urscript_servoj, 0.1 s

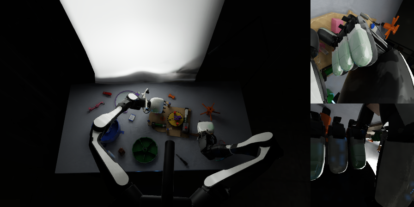R joints -54 -56 32 76 68 -116, 315 -217 24, 9 49 -87, -98 20 1, 16, tips 44 91 63, 48 52 71, 19 76 -1, 32 72 -13, 47 73 -29. L joints 30 -85 103 94 -53 20, 482 67 15, 1 -4 -100, 0 -100 4, 0, tips 16 -83 62, 20 -60 66, 9 -76 -4, 27 -74 -14, 44 -77 -30. Camera -31 42 1209, 42 2 -91, 5 -100 0
servoj([-0.9494, -0.9731, 0.5499, 1.3314, 1.1924, -2.0308]) # right
rq_move(213) # right
set_thumb([0.044, 0.091, 0.063]) # right
set_index([0.048, 0.052, 0.071]) # right
set_middle([0.019, 0.076, -0.001]) # right
set_ring([0.032, 0.072, -0.013]) # right
set_little([0.047, 0.073, -0.029]) # right
servoj([0.5281, -1.4750, 1.8046, 1.6387, -0.9191, 0.3424]) # left
rq_move(255) # left
set_thumb([0.016, -0.083, 0.062]) # left
set_index([0.020, -0.060, 0.066]) # left
set_middle([0.009, -0.076, -0.004]) # left
set_ring([0.027, -0.074, -0.014]) # left
set_little([0.044, -0.077, -0.030]) # left

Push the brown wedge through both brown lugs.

servoj([-0.9250, -0.9913, 0.5481, 1.3497, 1.2042, -2.0513]) # right
rq_move(255) # right
servoj([0.5447, -1.4806, 1.8043, 1.6675, -0.9109, 0.3297]) # left
